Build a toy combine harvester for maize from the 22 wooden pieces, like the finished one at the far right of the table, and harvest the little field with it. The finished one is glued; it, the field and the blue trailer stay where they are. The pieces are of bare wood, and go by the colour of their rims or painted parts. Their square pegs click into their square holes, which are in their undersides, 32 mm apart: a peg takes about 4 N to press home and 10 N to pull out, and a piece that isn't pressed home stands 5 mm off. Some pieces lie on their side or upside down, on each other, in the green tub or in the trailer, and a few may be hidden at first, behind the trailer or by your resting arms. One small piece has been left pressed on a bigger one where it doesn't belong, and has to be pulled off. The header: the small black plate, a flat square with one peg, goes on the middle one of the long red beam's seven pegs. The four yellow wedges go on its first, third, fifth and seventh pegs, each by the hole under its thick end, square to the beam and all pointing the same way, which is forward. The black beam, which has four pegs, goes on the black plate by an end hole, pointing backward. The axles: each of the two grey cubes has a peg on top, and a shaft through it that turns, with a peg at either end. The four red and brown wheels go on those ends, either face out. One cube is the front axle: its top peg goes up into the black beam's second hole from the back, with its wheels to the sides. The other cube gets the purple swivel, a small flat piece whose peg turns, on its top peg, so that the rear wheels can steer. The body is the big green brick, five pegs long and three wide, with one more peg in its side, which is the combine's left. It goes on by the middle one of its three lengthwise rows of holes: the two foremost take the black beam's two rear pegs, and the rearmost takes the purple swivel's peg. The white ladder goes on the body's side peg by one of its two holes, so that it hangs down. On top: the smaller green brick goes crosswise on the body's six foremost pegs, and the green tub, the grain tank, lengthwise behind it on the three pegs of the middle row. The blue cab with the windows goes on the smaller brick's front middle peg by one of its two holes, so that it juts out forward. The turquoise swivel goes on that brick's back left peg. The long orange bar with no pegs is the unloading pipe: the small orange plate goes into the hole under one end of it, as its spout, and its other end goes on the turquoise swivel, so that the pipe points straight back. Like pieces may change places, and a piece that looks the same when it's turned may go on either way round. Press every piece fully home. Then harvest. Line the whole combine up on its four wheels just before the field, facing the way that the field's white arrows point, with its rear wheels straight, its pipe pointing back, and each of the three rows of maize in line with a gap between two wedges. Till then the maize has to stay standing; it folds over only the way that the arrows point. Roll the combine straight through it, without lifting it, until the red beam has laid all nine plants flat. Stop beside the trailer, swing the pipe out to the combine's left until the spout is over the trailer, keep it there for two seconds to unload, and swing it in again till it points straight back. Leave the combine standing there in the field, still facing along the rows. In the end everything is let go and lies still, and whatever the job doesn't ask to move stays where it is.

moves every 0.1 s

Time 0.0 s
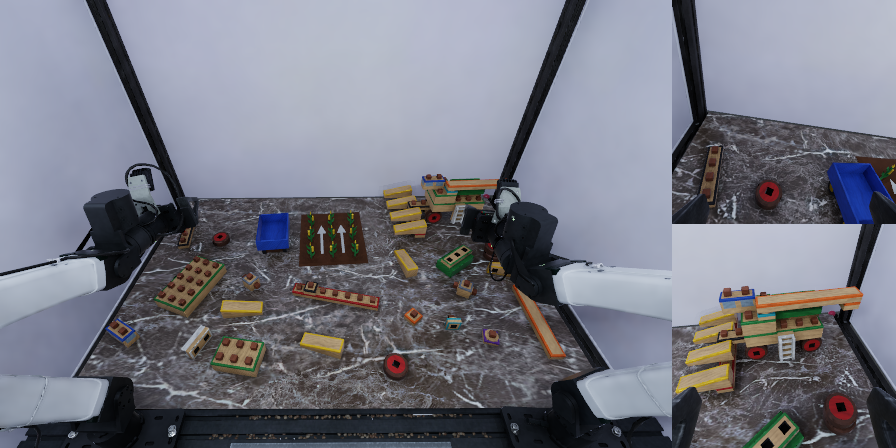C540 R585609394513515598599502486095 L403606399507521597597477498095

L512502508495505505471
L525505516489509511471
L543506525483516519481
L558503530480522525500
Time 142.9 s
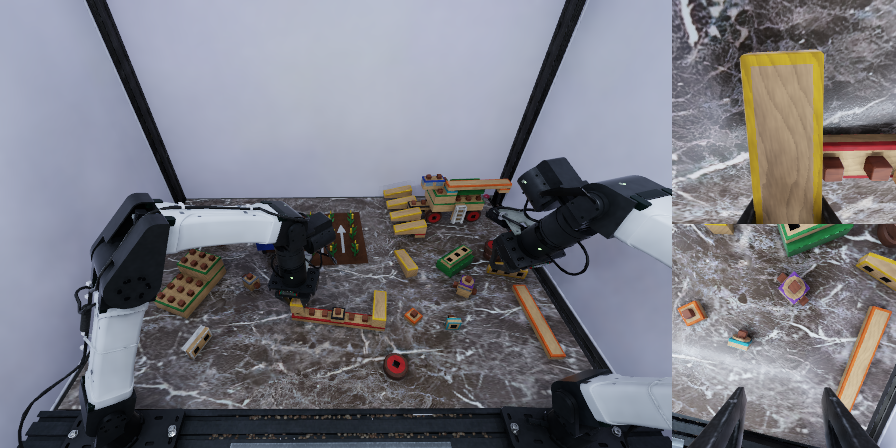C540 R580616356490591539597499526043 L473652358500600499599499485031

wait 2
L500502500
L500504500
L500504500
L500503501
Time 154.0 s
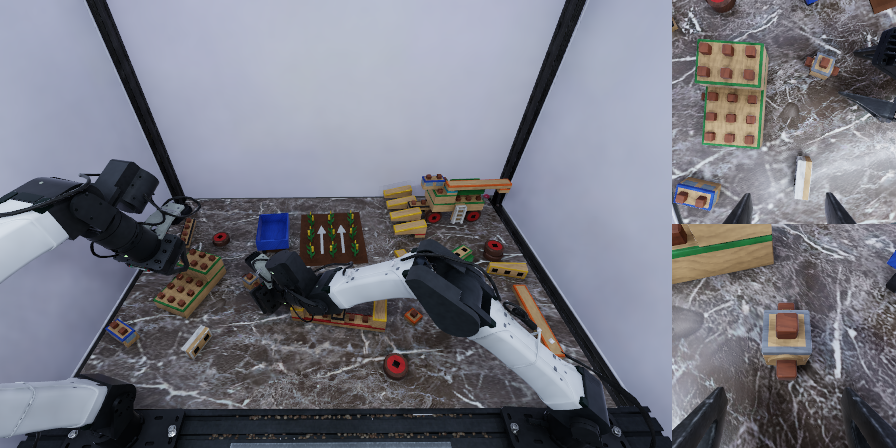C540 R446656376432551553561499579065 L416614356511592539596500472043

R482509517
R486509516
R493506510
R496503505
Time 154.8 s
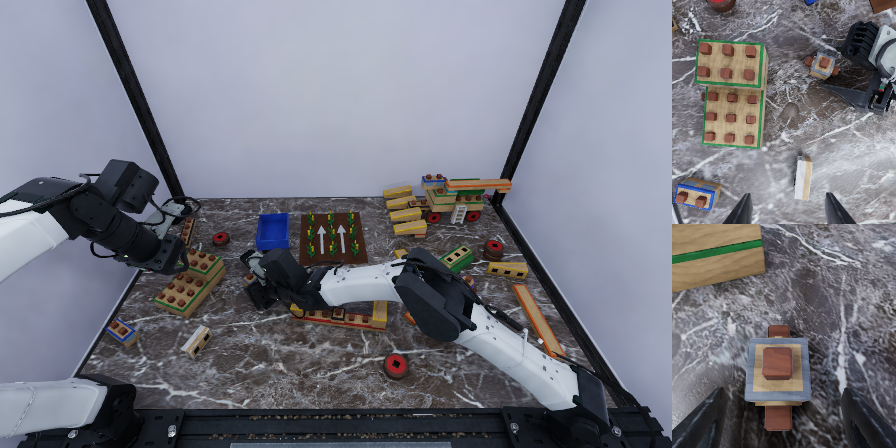C540 R441659381432552553561500579065 L416614356511592539596500472043

R498498501
hold
R501502501
hold
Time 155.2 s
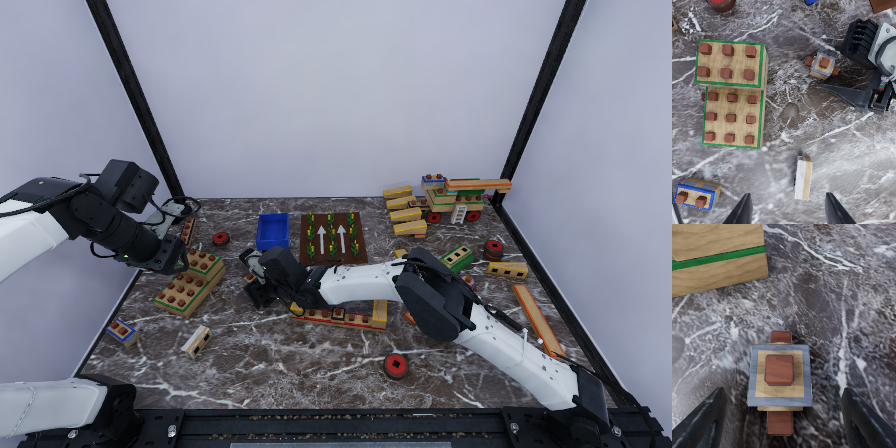C540 R441658381432552552560500580065 L416614356511592539596500472043

hold
hold
hold
R499498500
hold
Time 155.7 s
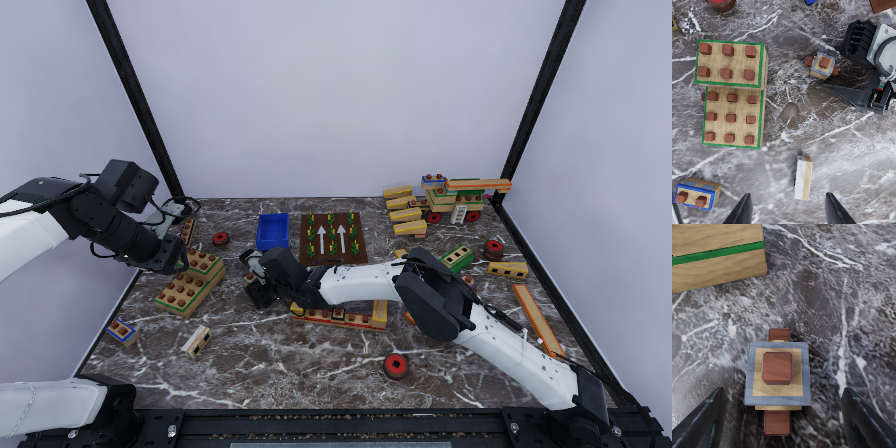C540 R441659381432552552560499580065 L416614356511592539596500472043

hold
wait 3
R498499497
R496498495
R496498495
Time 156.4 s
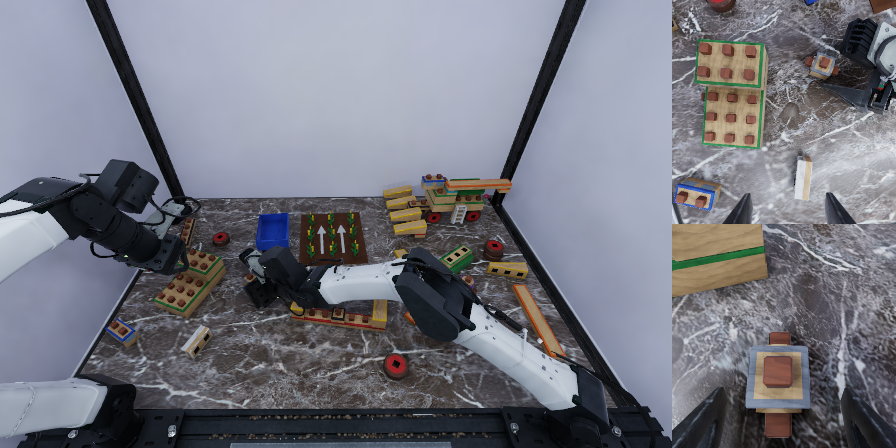C540 R441658382432551552560499580065 L416614356511591539596500472043

R498499498
R499502498
R500503497
R500503497
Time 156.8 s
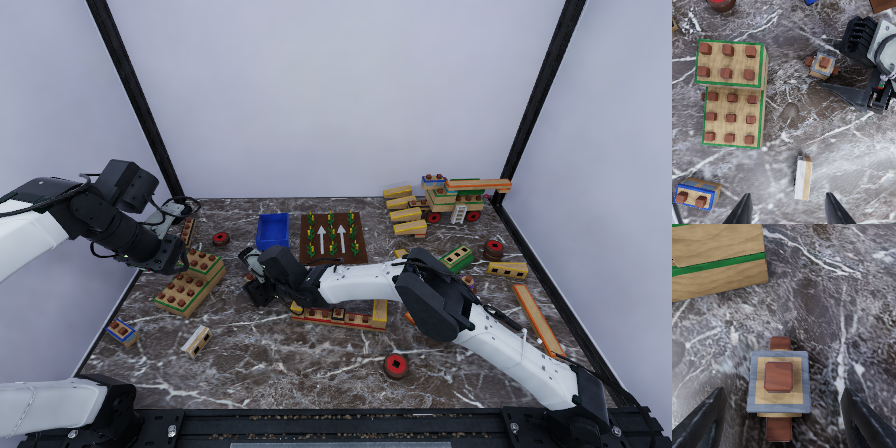C540 R440658382432551552560499580065 L416614356511591539596500472043

R500502497
R500502497
R500502498
R500502498
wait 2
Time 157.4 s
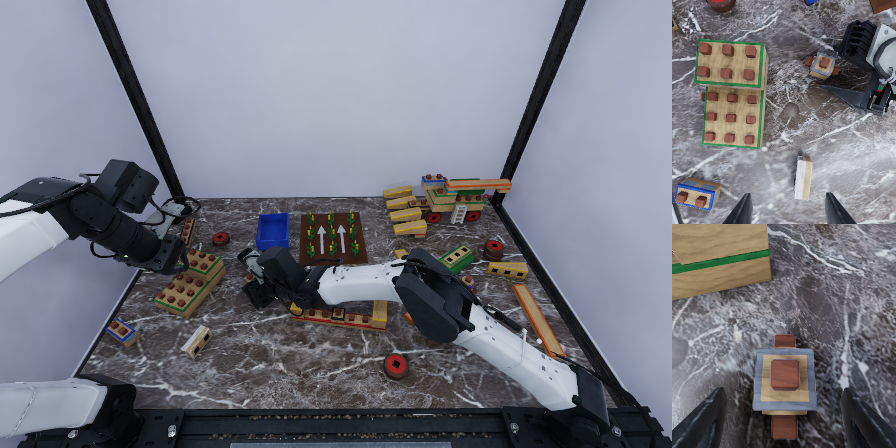C540 R440658381432551552560499580065 L416614356511591539596500472043

hold
hold
hold
hold
R501501500500500501460
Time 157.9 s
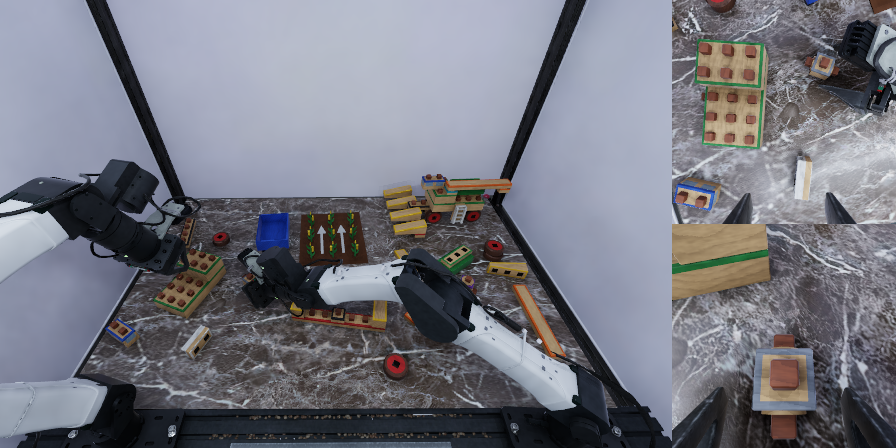C540 R440658381432551552560499580058 L416614356511591539596500472043

R501501500500500501460
R501501500500500501460
R501501500500500501470
R501501500500500500470
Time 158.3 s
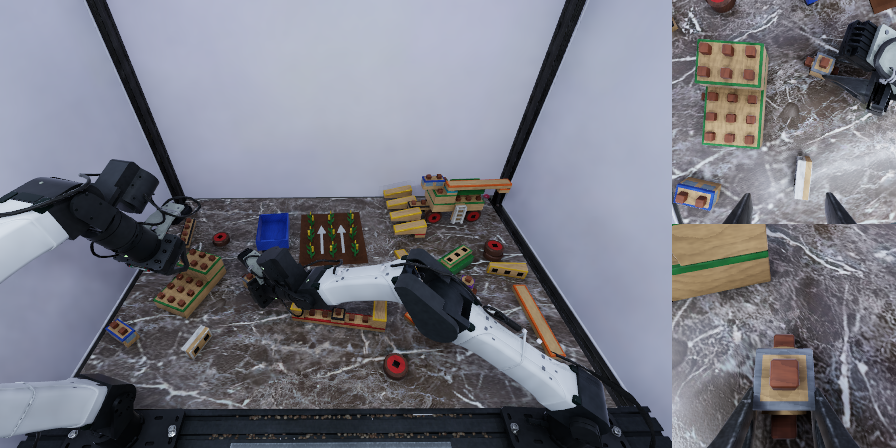C540 R440658381432551553561499580031 L416614356511591539596500472043

R501501500500500500470
hold
hold
hold
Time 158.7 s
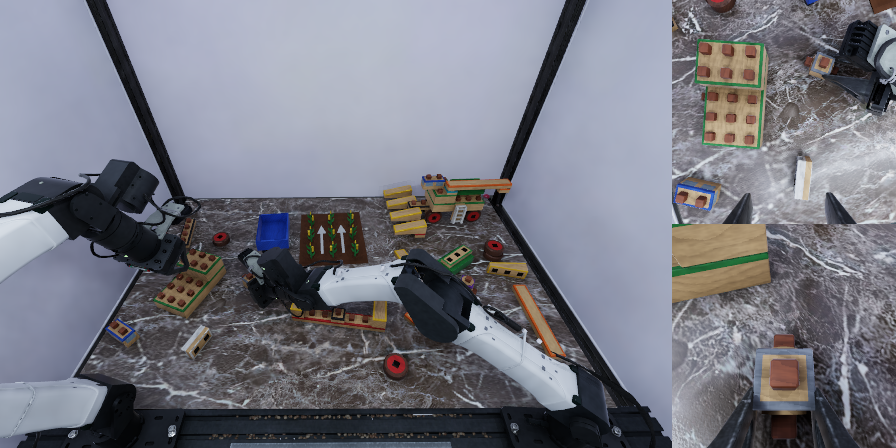C540 R440658381431550553561499580031 L416614356511591539596500472043

hold
R503483499497500499490
R505465499496501499490
R518445494485503498490
R530424491476505499490
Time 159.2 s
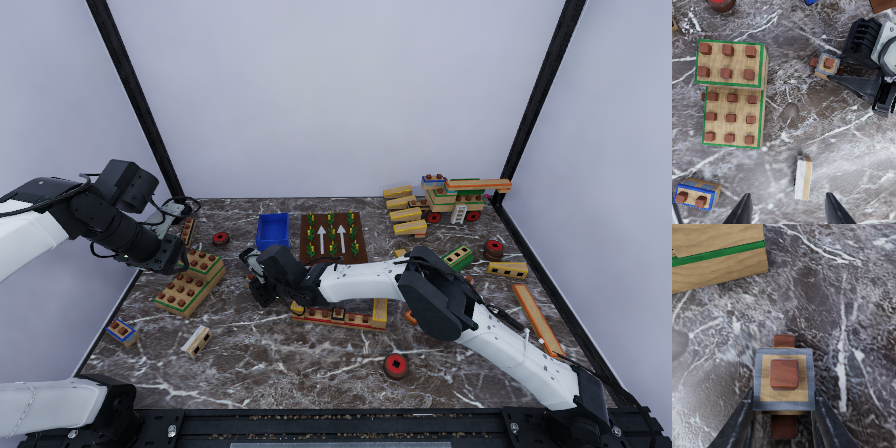C540 R442658380434555551561500579031 L416614356511591539596500472043

R544420483466509501490
R554421480461513503490
R563444475457517502490
R569476467454519499490
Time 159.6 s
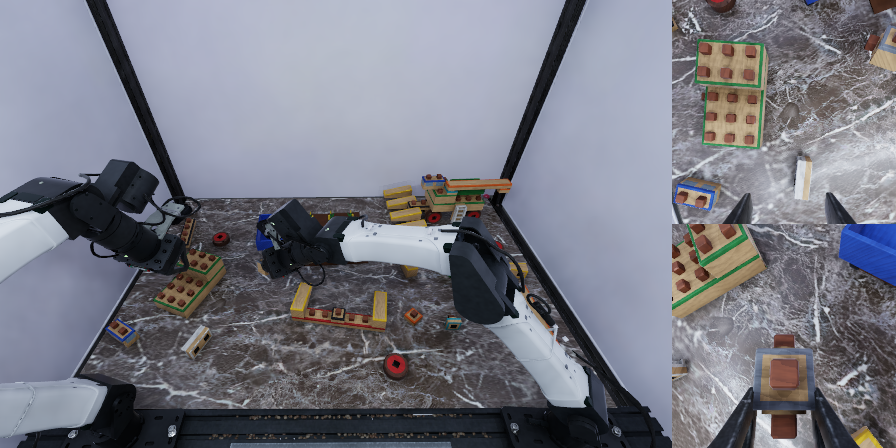C540 R457635375439570537571528564031 L416614356511591539596500472043

R572500458452520495490
R572508453452521493490
R570499450453523494490
R569488450456526495490
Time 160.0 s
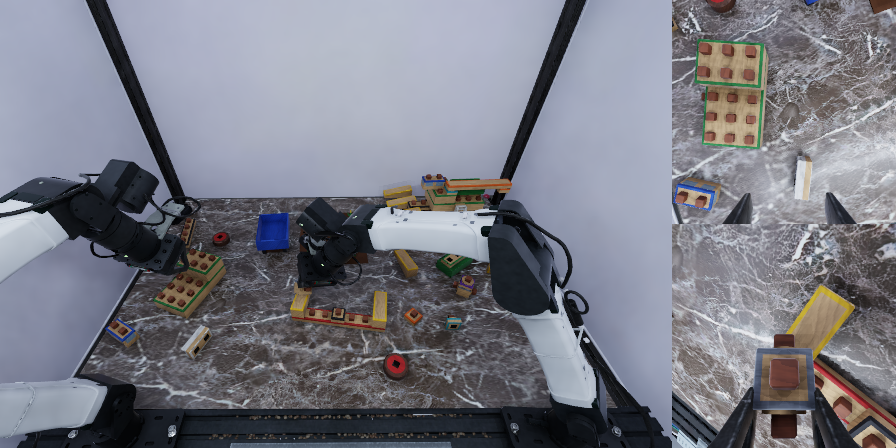C540 R480641363453587513586541530031 L416614356511591539596500472043

R568480449458528495490
R567479447459529494490
R567482445459529492490
R567486442459530490490
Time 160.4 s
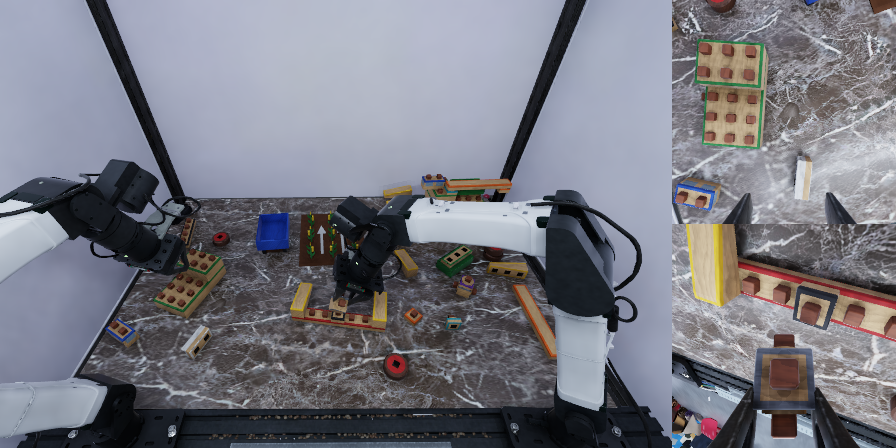C540 R500638349461592492592538490031 L416614356511591539596500472043

R566492440459531488490
R564496439460531487490
R557501442463530487490
R551504446466528488490
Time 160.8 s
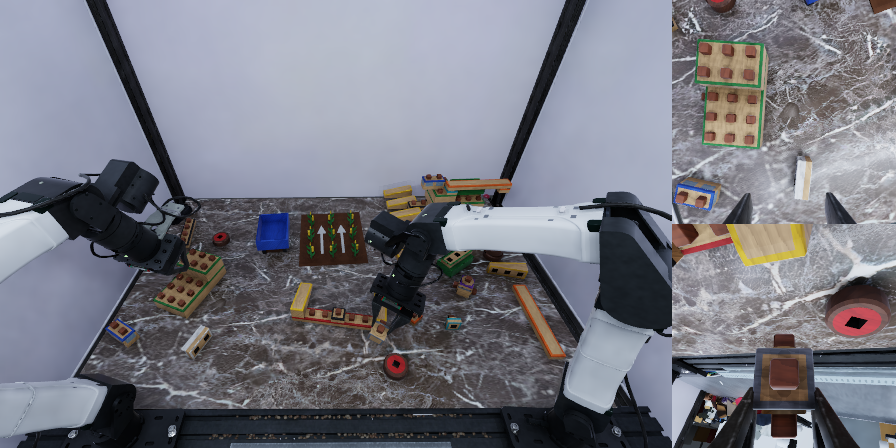C540 R520640333468590472587516453031 L416614356511591539596500472043

R535507460474521491490
R521509472480515494490
R509506487487509498490
R503504495492505501490
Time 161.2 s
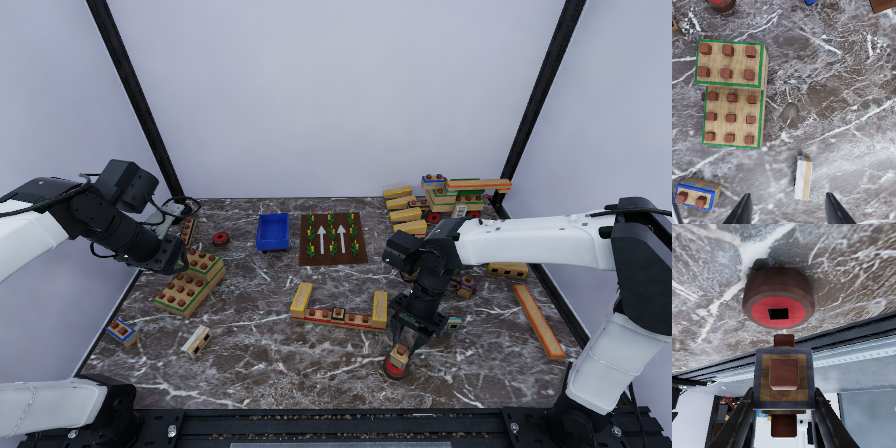C540 R528645325470588462580501440030 L416614356511591539596500472043

R501502501495503502490
R500502503496502502490
R500500501496501501490
R500500498495501501490
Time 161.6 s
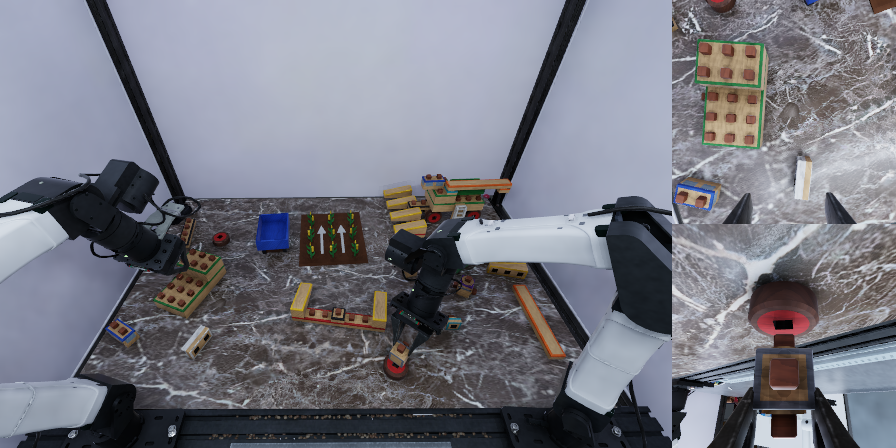C540 R528646327469587463578501437030 L416614356511591539596500472043

R500498496495500501490
R500498496495500501490
R500498496495500501490
R500498496495500501490
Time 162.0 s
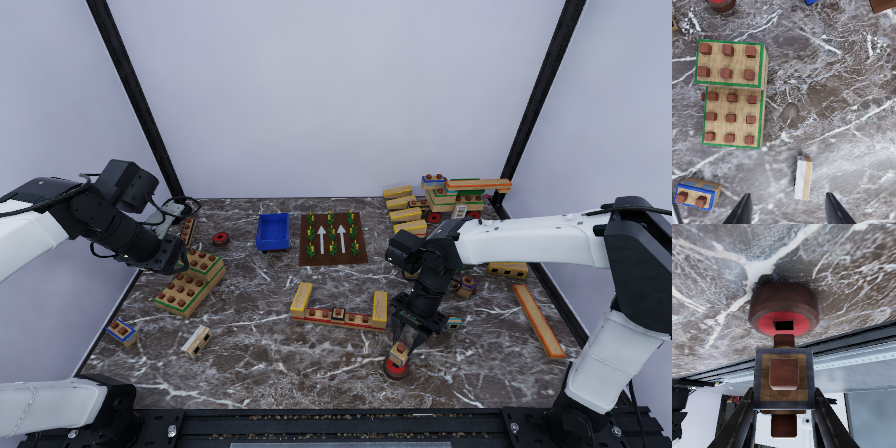C540 R528646327468587462578501437030 L416614356511591539596500472043

R500498496496499501490
R501497496
R501497497
R501497498
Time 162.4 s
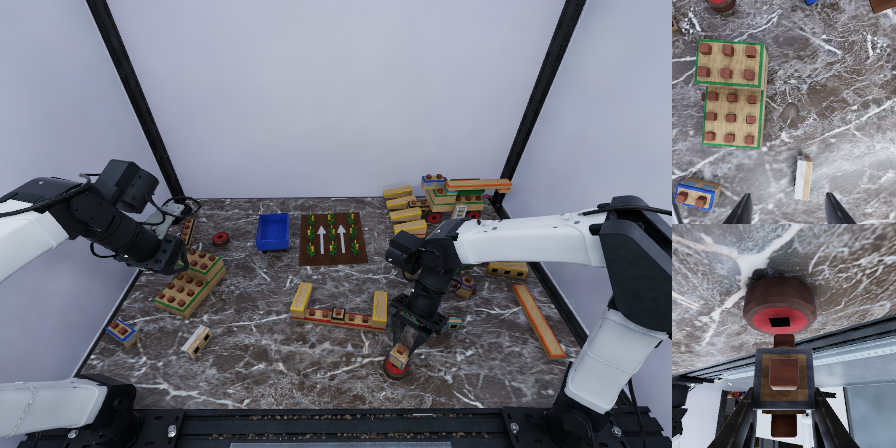C540 R528646326468585459578499437030 L416614356511591539596500472043

R501498499
hold
R499498502
R499498502
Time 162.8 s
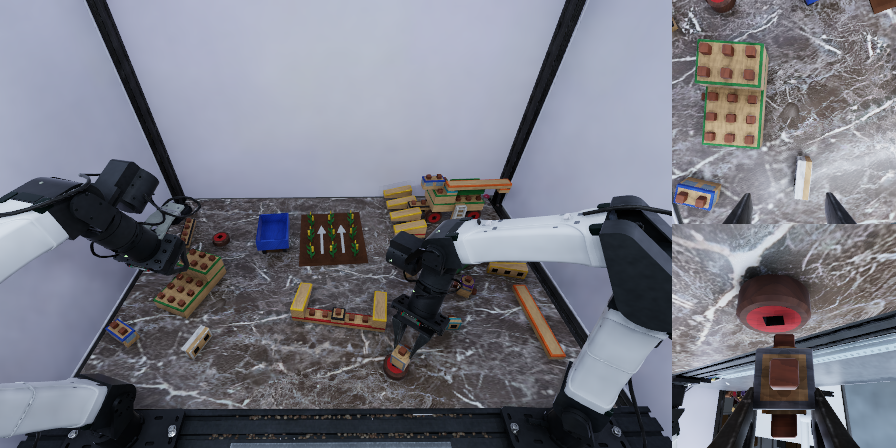C540 R529646325468585458578499438030 L416614356511591539596500473043

R498498502
R498498502
R498499502
R499499502
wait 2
